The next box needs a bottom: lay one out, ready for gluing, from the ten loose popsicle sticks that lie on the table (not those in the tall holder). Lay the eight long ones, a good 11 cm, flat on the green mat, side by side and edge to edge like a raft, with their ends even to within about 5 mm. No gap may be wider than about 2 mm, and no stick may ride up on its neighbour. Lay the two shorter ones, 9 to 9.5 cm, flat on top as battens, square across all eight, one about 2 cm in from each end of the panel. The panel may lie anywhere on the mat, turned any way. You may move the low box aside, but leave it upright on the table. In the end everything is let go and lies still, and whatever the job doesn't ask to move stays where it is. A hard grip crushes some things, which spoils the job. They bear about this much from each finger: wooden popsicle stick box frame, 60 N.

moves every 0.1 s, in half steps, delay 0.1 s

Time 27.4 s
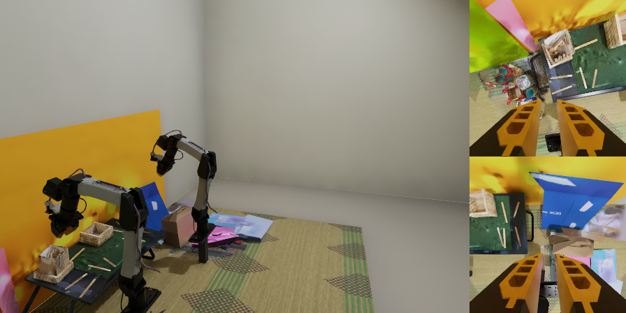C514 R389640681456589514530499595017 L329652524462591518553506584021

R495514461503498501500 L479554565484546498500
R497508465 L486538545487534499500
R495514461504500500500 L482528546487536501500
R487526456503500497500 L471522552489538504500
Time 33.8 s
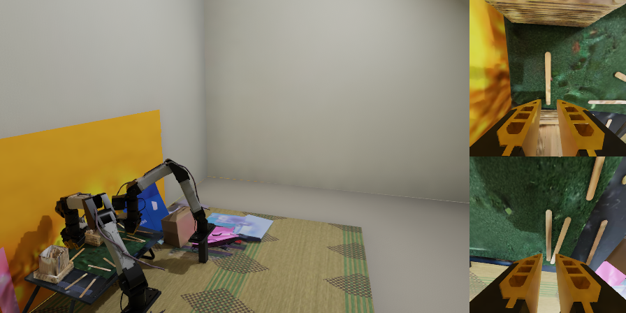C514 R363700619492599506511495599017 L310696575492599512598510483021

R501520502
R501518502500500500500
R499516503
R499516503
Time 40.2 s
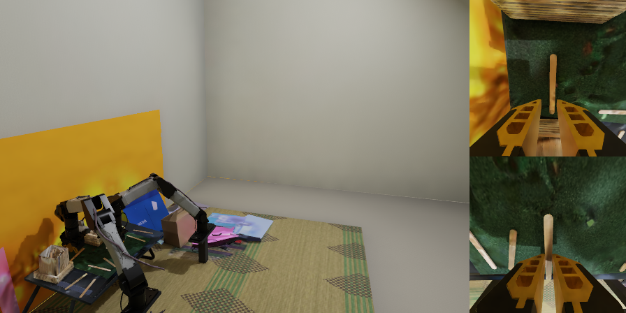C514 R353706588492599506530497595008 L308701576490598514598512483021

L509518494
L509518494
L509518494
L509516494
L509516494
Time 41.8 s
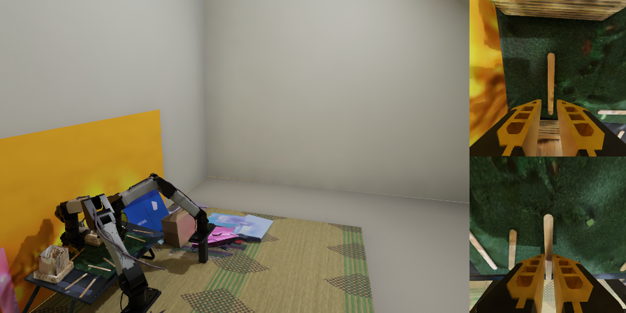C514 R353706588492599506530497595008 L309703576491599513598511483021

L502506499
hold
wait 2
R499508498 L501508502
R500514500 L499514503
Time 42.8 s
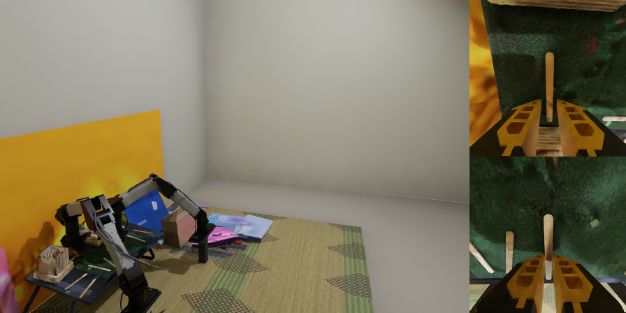C514 R353708588491599506530497595008 L309706576491599513598511483021

R500516500 L500510500
R500510500 L500506500
R500508500 L500506500
R500508500 L500506500
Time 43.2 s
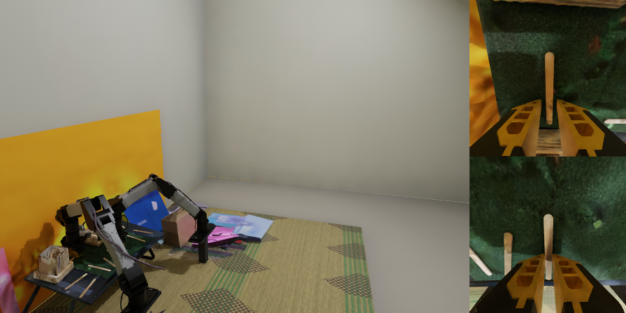C514 R353709588491599506530497595008 L309707576491599513598511483021

R500508500 L500506500
R498508501 L500506500
R498508501 L500506500
R498506501 L500506500
R500506500 L500506500
R500506500 L500506500
R500506500 L500506500
R500506500 L500506500
R500506500 L500506500
R500506500 L500506500
R500506500 L500506500
R498504501 L500506500
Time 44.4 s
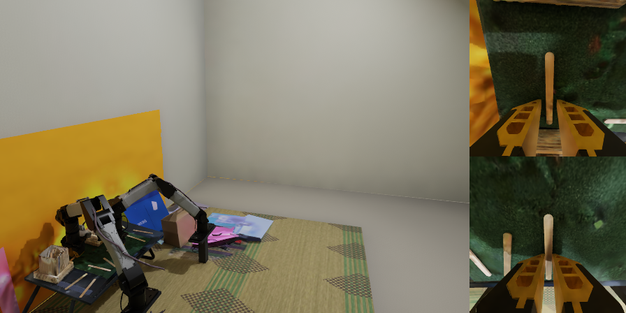C514 R353710588491599506530497595008 L309707576491599513598511483021

L500506500
L500506500
L500506500
L500506500
R497498499500500500513 L500506500500500500487
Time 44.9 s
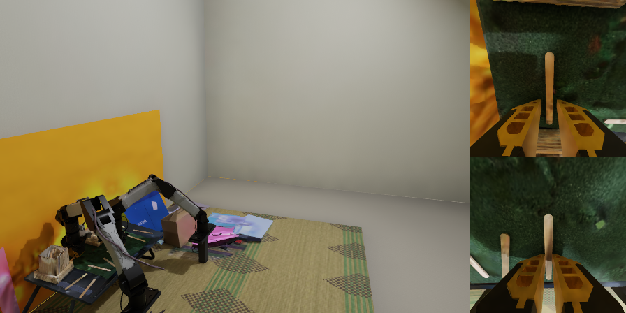C514 R353711588492599506530496595008 L309707576491599513598511483021

R497498499500500500513 L500506500500500500487
R497498499500500500507 L504508499499500498494
R497496499 L504508499
R497496499 L504506499
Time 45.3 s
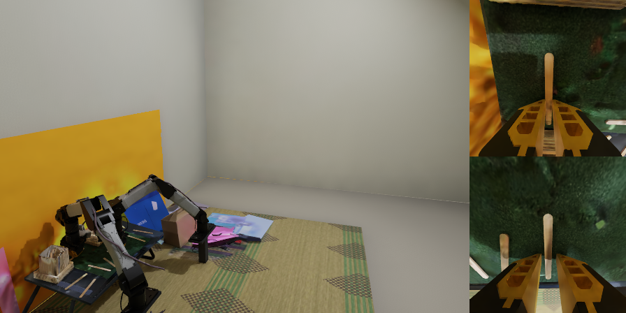C514 R353711588492599507530496595020 L308707576491599514598512483007

R497496499 L504506499
R493470494497500508500 L500478500503500503500
R491444489494500513500 L497450503506500509500
R484428483491500515500 L490428506507500512500
R477410475487500516500 L481406512509500516500
R490390491488498513500 L497374508510484513500
R509386511491498506500 L512352504510468509500
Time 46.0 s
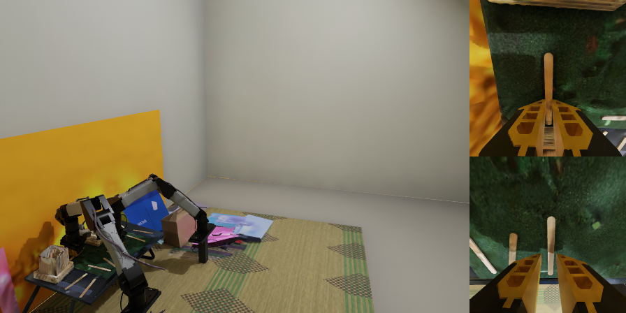C514 R352707587490599506530498595020 L309705576492599513598511483007

R520414529494498502500 L520384501509452507500
R512440530491498506500 L514422507512446508500
R513458542493498505500 L519450510511442506500
R515472552 L528466510510442503500
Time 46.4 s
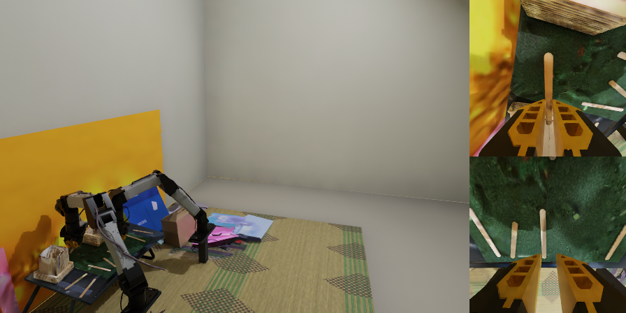C514 R355699590492600505530497595020 L311694574490599513599509504007

R515472554495500504500 L535466512510440504500
R515466554494500507500 L538458513513440506500
R516464556494500507500 L546454514513440506500
R517466558494498507500 L551456514513438506500
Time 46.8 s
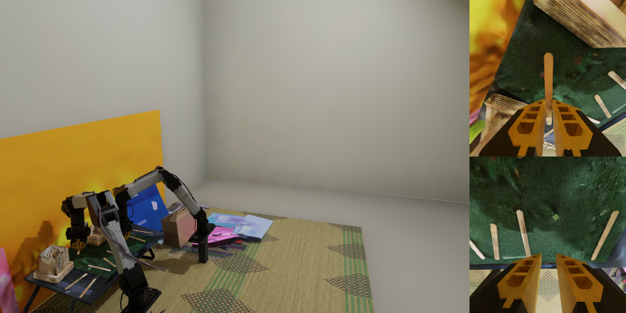C514 R358699599493600506531497595020 L317696576489599512595506532007

R517470558496498506500 L562462514513438506500
R517472558496498506500 L569466515513438506500
R516474556496498506500 L576468517513438506500
R516474556496498506500 L578468518513438506500
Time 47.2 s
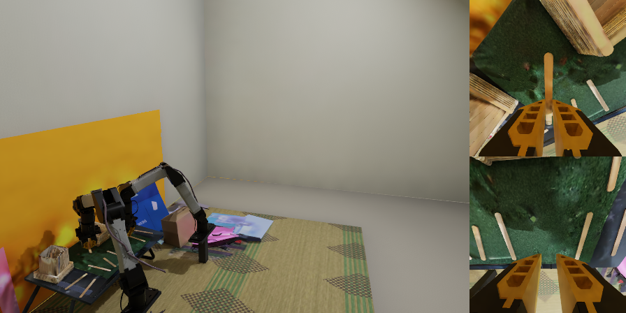C514 R360698608493600505532497595020 L328696578488599512582503557007

R517476553496498506500 L580472517513438506500
R516478550496498506500 L580474515513436506500
R511478532496496506500 L552472511511452506500
R510480530496496506500 L549472510511450506500
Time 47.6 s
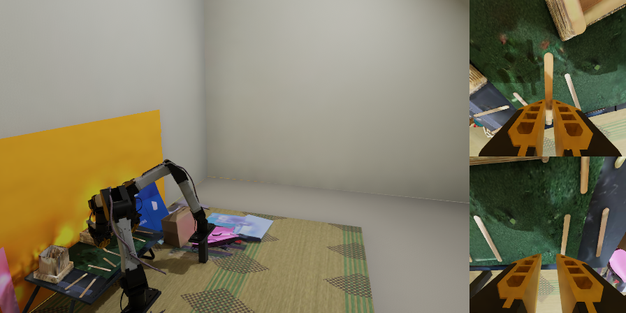C514 R362698617493600506533497594020 L342698581486598511564501577007

R510482530496496506500 L555476513513448506500
R514482535496498506500 L564480513513444506500
R512480534495498509500 L562480516513444506500
R508480520497498508500 L534474510511456506500
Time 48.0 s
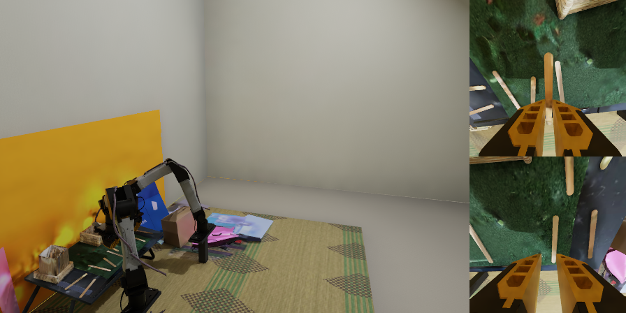C514 R364699622492600505532497595020 L352699583485598510546498589007

R504494511498498505500 L510486504509470507500
R502508506 L494496502507484508500
R505516507499500503500 L493502499503492507500
R507518506 L494504500500496506500
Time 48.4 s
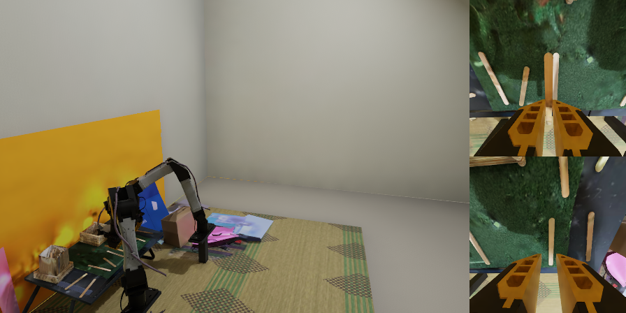C514 R363700623490599505532499595020 L355702584485598510533495594007

R505518507502500499500 L494504500
R505518507 L496510500
R506520509 L497514497
R508522510 L497514497496498501500
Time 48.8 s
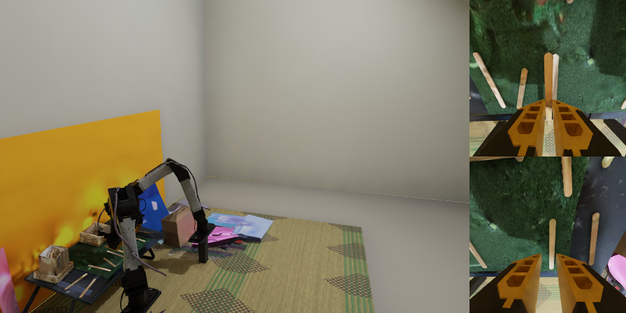C514 R363702623490599504532499595020 L355704584484598511533494594007

R506520509503502497500 L495514498
R506518509 L495510498
R506512509 L495502498
R503504507 L495498498
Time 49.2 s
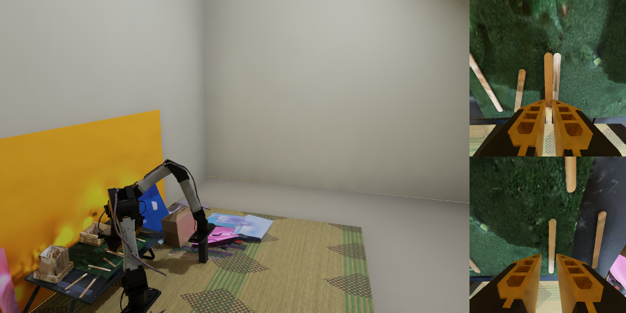C514 R364705623492600505532498595020 L355706584485598510533495594007

R504502509 L495496498
R504502509 L495496498
R504502509 L495496498
R504502509 L495496498
R504502509 L495496498
R503500507 L495496498
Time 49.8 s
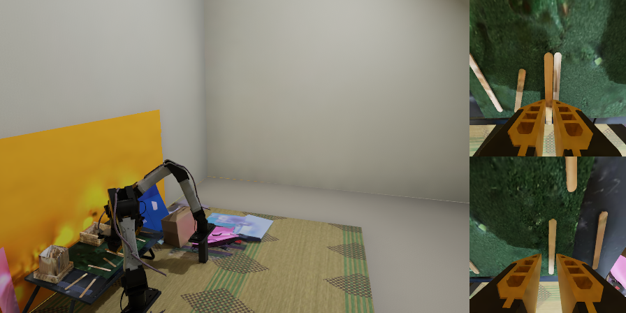C514 R364706623492600505532498595020 L355707584485598510533496594007

R500498506 L495496498
R500496504 L495496498
R501496504 L496496500
R500496504 L497496499
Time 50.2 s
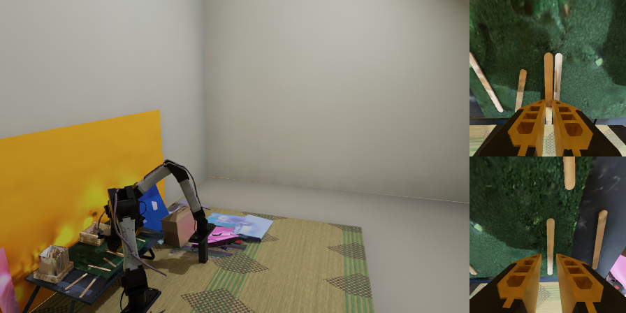C514 R364706624492600505532497595020 L355707584484598509532496595007

R499494503 L498496501
R499494503
R499494503
R499494503
R499494503
R499494503
R499494503 L498496501
R498494501
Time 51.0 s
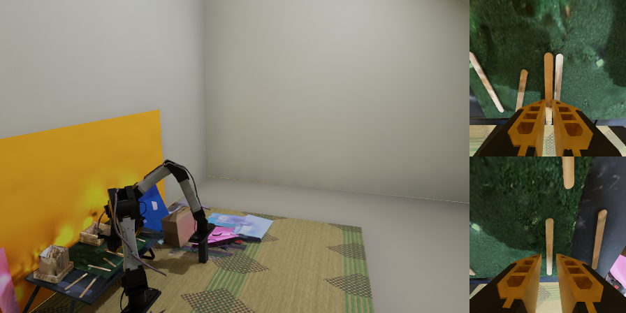C514 R364707624493600506532497595020 L355707584483598509532496595007

R498494501
R498494501
R498494501
R498494501
R498494501
R497500499 L501504502
R497506499 L499510503
R498512501 L501516502
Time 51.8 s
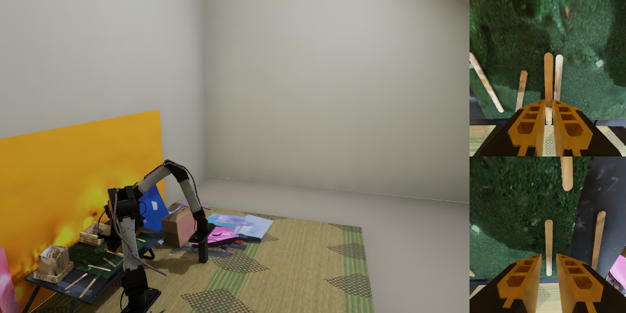C514 R364707624492599506533497594020 L354706584483598510532496595007

R501516502 L504522499
R501518502 L506526498
R501520502 L506528498
R503516501 L505526496495502498500
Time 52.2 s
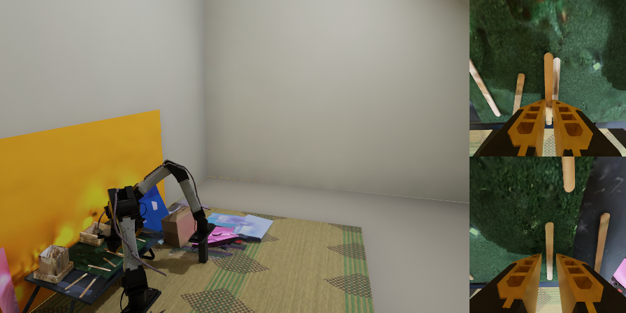C514 R363708624490599505533498594020 L354707585482598512532494595007

R503514501 L506524493495502498500
R503512501 L507520495495502498500
R503512501 L507518495495500498500
R503512501 L505516496
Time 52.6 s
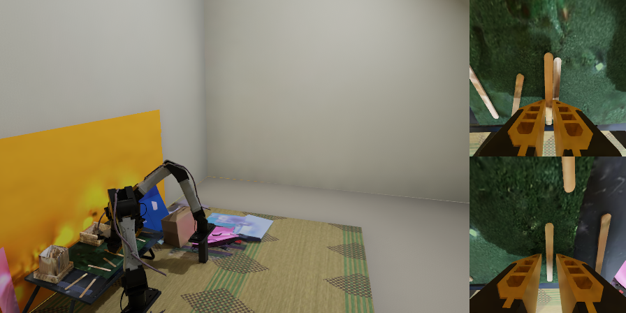C514 R363709625490599505533498594020 L354708585482598512532495595007

R504512499 L505516496495502498500
R502512499 L507516495495502498500
R502512499 L507516497495502498500
R504512499 L507518495
R504512499 L507518497
R502512499 L507518495495500498500
R502512499 L507518497494500496500
R502512499 L507518497494502496500
R502512499 L507516497
R502512499 L506514498
R502512499 L506512498
R502510499 L506512498
